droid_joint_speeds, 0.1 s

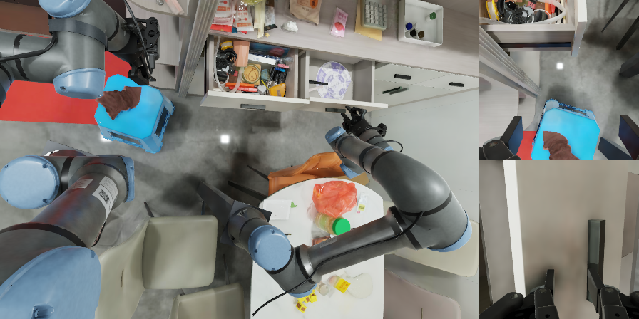R joints -117 -142 -105 11 121 52, 621 -619 -54, 66 24 -71, -67 -24 -70, 34. L joints -71 -79 -139 -51 65 88, 389 185 110, 14 -39 -91, -94 -34 0, 88. Camera 158 65 848, 8 -29 -95, 33 -89 30

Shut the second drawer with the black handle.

[0.23, -0.13, 0.34, -0.11, -0.13, 0.21, 0.60, 0.00, 0.00, 0.00, 0.00, 0.00, 0.00, 0.00]
